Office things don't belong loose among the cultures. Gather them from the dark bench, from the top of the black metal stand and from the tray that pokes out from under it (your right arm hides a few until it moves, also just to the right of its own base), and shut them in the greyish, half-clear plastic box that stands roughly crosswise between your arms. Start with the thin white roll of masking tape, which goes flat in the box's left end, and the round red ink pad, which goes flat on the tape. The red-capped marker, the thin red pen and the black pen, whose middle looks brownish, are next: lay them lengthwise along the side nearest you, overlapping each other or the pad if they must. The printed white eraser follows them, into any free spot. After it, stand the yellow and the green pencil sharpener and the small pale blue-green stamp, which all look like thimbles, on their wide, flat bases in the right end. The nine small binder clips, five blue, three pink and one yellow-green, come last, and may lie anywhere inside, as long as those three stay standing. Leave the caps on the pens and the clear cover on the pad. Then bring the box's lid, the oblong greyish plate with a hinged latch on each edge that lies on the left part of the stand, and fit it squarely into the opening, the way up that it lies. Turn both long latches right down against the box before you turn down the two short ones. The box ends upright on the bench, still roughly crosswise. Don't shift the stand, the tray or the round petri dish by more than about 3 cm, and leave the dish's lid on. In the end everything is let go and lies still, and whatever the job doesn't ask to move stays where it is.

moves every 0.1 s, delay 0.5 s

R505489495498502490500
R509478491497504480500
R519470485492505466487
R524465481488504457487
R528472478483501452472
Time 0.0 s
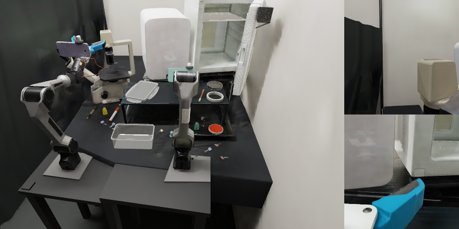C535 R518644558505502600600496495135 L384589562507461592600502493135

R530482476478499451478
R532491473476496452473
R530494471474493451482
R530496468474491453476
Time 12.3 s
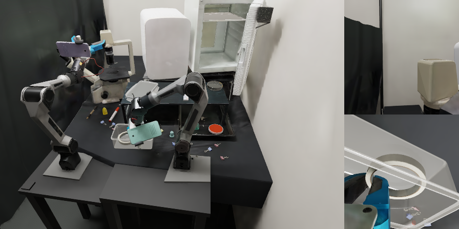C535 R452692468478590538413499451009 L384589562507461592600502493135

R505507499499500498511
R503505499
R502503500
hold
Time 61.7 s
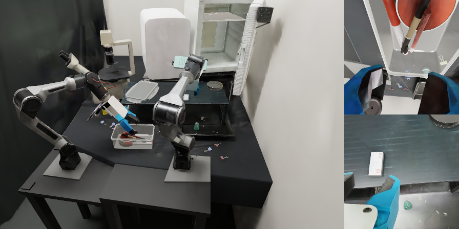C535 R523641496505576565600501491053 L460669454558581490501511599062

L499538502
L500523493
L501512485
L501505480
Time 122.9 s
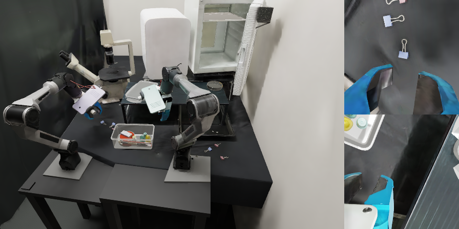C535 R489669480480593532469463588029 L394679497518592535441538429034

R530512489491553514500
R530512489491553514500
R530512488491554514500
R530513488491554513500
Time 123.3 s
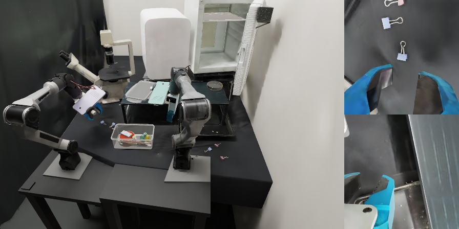C535 R501671480487593534530470591032 L395680496518592534441538429034

R531514486491554513500
R534514485491554512500
R537515482491554511500
R539514481491553511500
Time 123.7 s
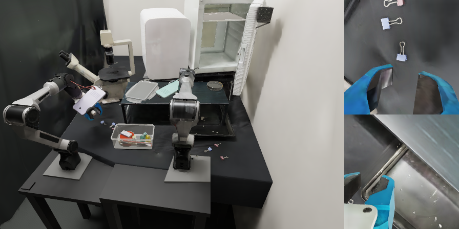C535 R513672480496594534580482558032 L395681496518592534441537429034

R542514479492553510500
R544513477492553509500
R543513475491550508500
R541512474491547506500
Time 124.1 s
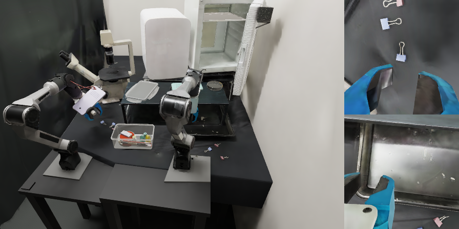C535 R525674478504595530600496501032 L395681496518593533441537428034

R530510478493536505500
R520508483495525504500
R508506489497513503500
R501505493498506503500
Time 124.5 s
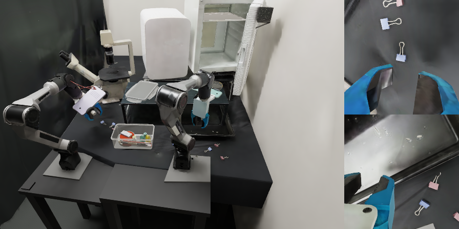C535 R538678474508598520587503450032 L395681496518593533441537428034

R497504495498503503500
R496504496498502503500
R496504496498501503500
R496504496498501503500
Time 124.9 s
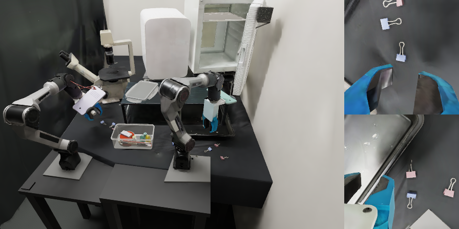C535 R552680468512599509556501417032 L395681496518593533441537428034

R496504496498501503500
R496502497
R497501498
R498500499
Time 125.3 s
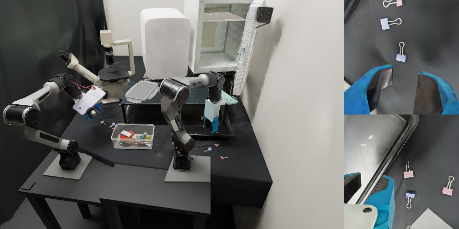C535 R552680468512599509553501415032 L395681496518593533441537428034

hold
hold
hold
hold
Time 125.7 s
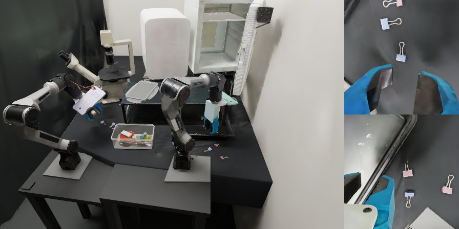C535 R552681467511599507553500415032 L395681496518593533441537428034

L503509504495500501500
L505519508490500503500
L508524515487499504500
L509524520486498505500
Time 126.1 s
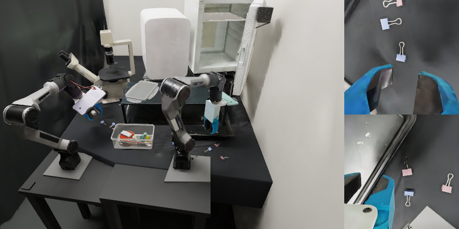C535 R552681467510599507552500415032 L395681496518593533441537428034

L504521517488499505500
L499520511491500504500
L496517505494501503500
L495514503497501502500
L496508505
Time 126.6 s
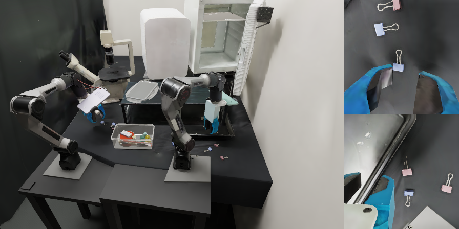C535 R552681467510599507552500415032 L397688497516597521440526424034

L496507504
L496507504500500502472
L496507504500500502472
L500500500500500500485
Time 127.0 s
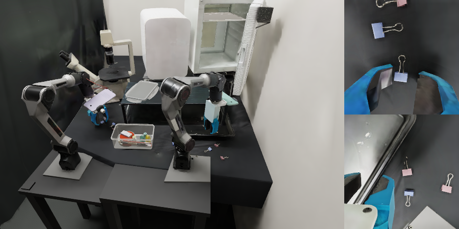C535 R552681467510599507552500415032 L399695500513599509440515422034

L500500500500500500494
L499501500500500500494
L499501500500500500494
L498488500504500500490
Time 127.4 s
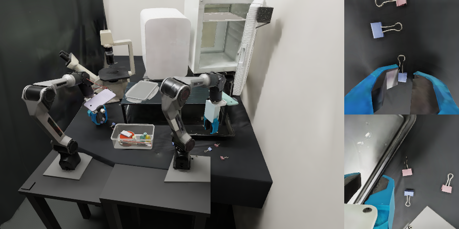C535 R552681467510599507552500415032 L399695500512599509440515421022

L497476501509499499490
L502466500512498497490
L506461499514498496490
L525460488513501494490
L542460477512504493490
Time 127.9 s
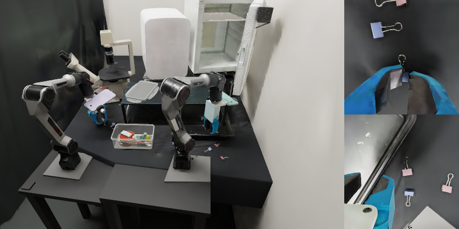C535 R552681467510599507552500415032 L399695500512599509440515421013

L553460466512507491490
L555461460512509490490
L555466457510509488490
L556470456508509486490
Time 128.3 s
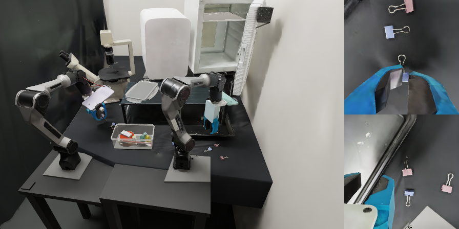C535 R552681467510599507552500415032 L400687500515597519441524423013

L559479456502507485490
L562485456498506484490
L554496463494503486490
L547505469492501489490
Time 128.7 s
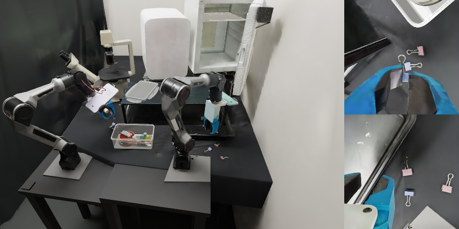C535 R552681467510599507552500415032 L420674487528592529437540433013

L528520484495499494490
L512529497498499497490
L504528504
L503522506
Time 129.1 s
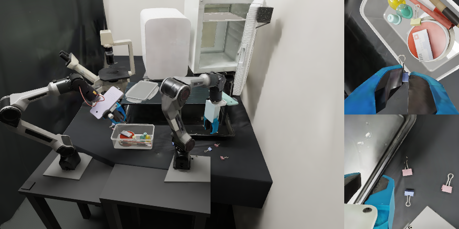C535 R552681467510599507552500415032 L440670471544586526438549439013

L505509506502500497490
L505500506502500497490
L504496505502500498490
L503496504
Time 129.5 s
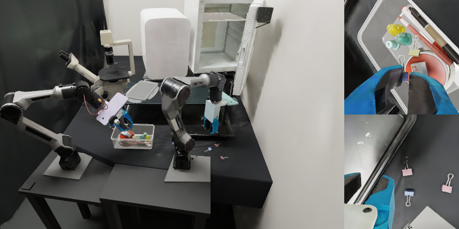C535 R552681467510599507552500415032 L447677465548585520440548436013

L502496504502500498517
L502496505502500498517
L502496504502500499513
L497501500
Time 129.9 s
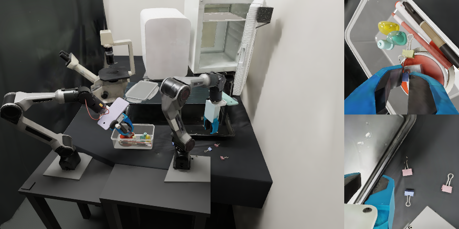C535 R552681467510599507552500415032 L448682465548585520441549436013

L497501500
L497501500
L497501499
L497501499
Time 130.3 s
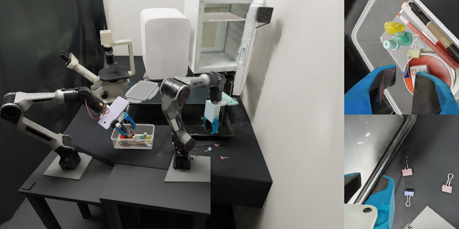C535 R552681467510599507552500415032 L449681466550584521442551437028

L497501499
L498501499
L498501499
L498501499
L498501500
hold
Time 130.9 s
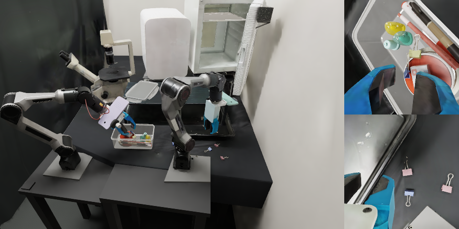C535 R552681467510599507552500415032 L449681466550584521442551437028

hold
hold
L500487499
L500473498
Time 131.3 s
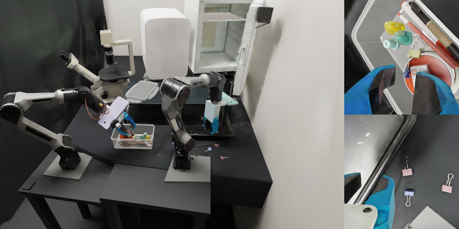C535 R552681467510599507552500415032 L449681466550584522442551437028

L496468504506508502500
L496465512512516501500
L490471521520526504500
L486475526525531506500
L484478530528533509500
L482481533529533510500
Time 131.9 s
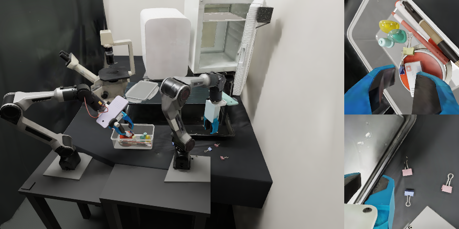C535 R552681467510599507552500415032 L446679465546586520439547436028

L478487534528533513500
L475491536528533515500
L470501536524532519500
L466507537521531521500
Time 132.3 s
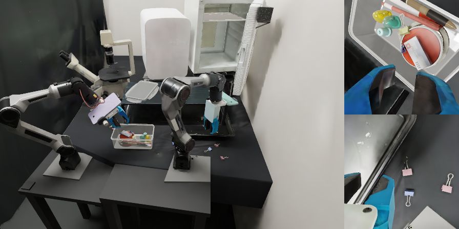C535 R552681467510599507552500415032 L439673471544587523421549464028

L467514535514528521500
L467520534508524520500
L476517528503517514500
L484509525503512509500
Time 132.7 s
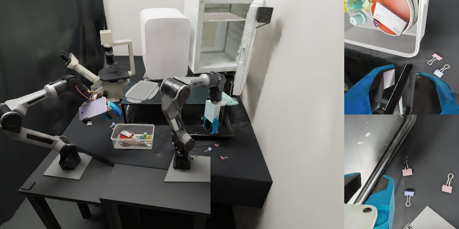C535 R552681467510599507552500415032 L430672479539587530408540503028

L494500519503506503500
L501495515504503500500
L504493513504500499500
L505493513504500498500
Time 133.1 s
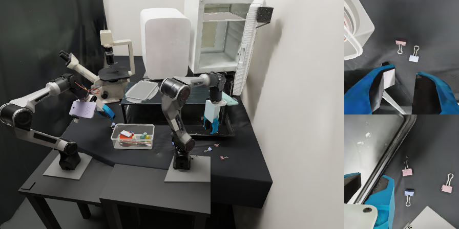C535 R552681467510599507552500415032 L417677487528591531409515538028

L504493513504499498500
L504493513504499498500
L505493513504499498500
L504494510503500498500
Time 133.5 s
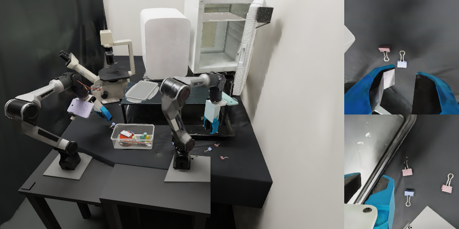C535 R552681467510599507552500415032 L412682490522594527412507547028

L503497506
L502499502
L502499500
hold
hold
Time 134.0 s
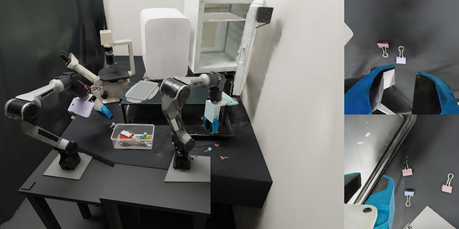C535 R552681467510599507552500415032 L412681492523593529412507547028

hold
hold
hold
L504510503496500502500
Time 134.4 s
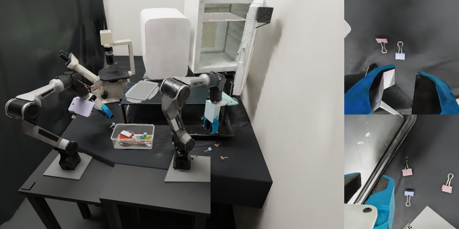C535 R552681467510599507552500415032 L413680494524592530412507547028

L507519507492500505500
L510526512489500507500
L511527514488499508500
L506528510491499506500
L501528503495499505500
L498524499498499503500
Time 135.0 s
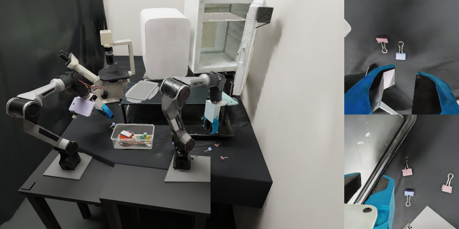C535 R552681467510599507552500415032 L414681494523593528412508547028

L497521499
L497515498
L497509498
L497506497500500502478
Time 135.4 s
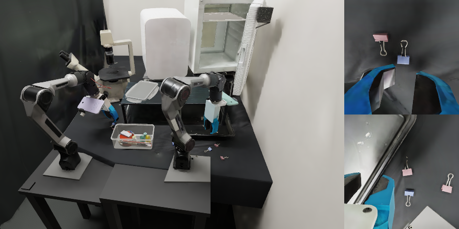C535 R552681467510599507552500415032 L418690499518597517412508546028

L496505497499500502478
L496505496499500502489
L496504496499500502494
L496504496499500502494
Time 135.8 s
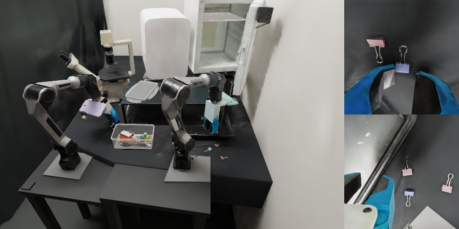C535 R552681467510599507552500415032 L418695499517597516411508545028

L496504497499500501494
L497504496
L497504497
L497504497
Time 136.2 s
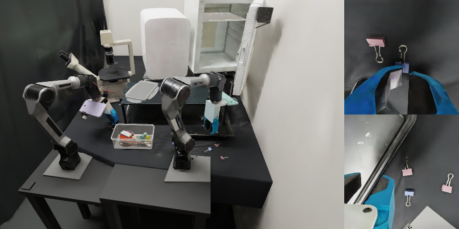C535 R552681467510599507552500415032 L418695499517597516411508545013

L497503497
L497503497
L498503497
L498503497
L499503497
L499503497
L499503497
L498503497
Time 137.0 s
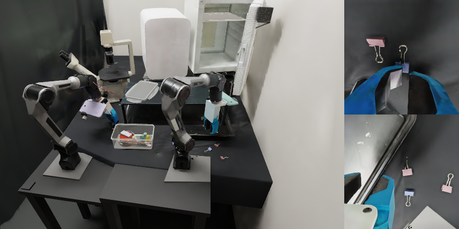C535 R552681467510599507552500415032 L418695499517597517411508545013

L498503497
L499503497
L499503497
L499503497
L499492498
L500481498497501501490
L496473497501500501490
L494465500507499499490
L495461495514501497490
L498459486517505497490
L516449474521513494490
L535438468524519490490
L551437459520524486490
L558442451515526484490
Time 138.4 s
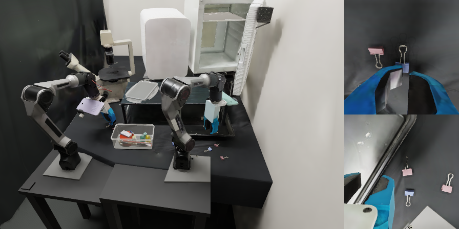C535 R552681467510599507552500415032 L414691496514598516411505546013

L558462441506527486490
L558476434500529488490
L546494442494524493490
L535505451492519497490
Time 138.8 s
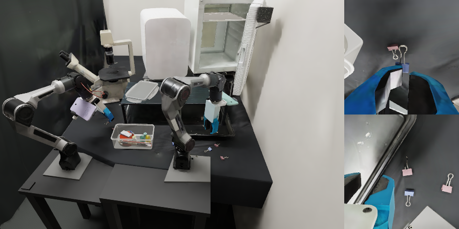C535 R552681467510599507552500415032 L419678486522592533420498560013

L522514473491511501490
L513522489491506505490
L510519497494503502490
L509514500498502499490
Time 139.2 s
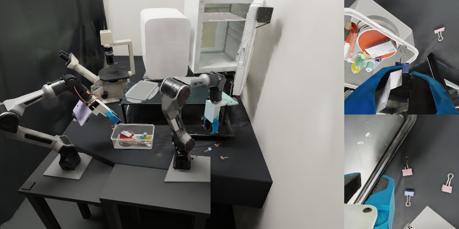C535 R552681467510599507552500415032 L433670471539587530438500579013

L511502501500501496490
L513492503501500494490
L514487504501500494490
L513486503501500494490
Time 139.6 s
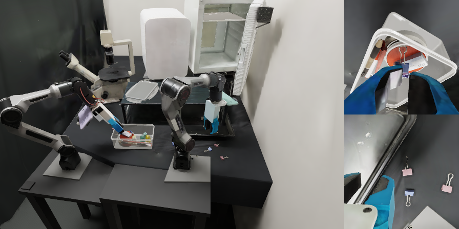C535 R552681467510599507552500415032 L439679460538592513452507587013

L513486503501500495517
L513486502501499495517
L511487503501499495512
L508490503501499496500
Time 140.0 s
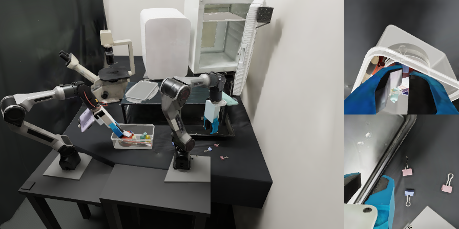C535 R552681467510599507552500415032 L438685459535593511453508588013

L505493501
L503496501
L501497500
hold
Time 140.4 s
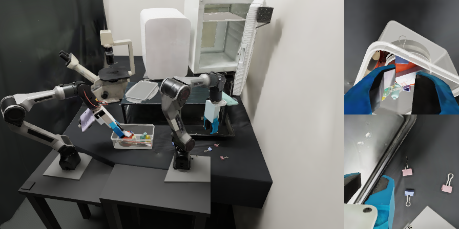C535 R552681467510599507552500415032 L439684459537592511453508588027

hold
hold
L500488500502500499500
L500477499503500499500
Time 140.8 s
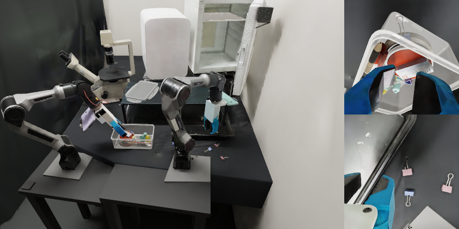C535 R552681467510599507552500415032 L442682460540591512453509588028

L494471508503494495500
L486473518502487493500
L465480533504480492500
L450484544507476493500
L438501541507478498500
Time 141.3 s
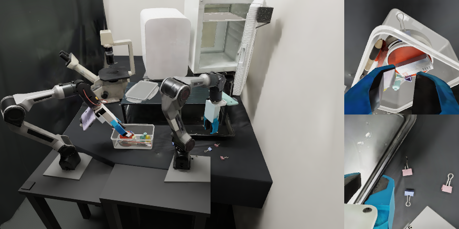C535 R552681467510599507552500415032 L442679460541590513452509587028

L434518534506482504500
L449536521499488507500
L465545512492493507500
L482541505489496504500
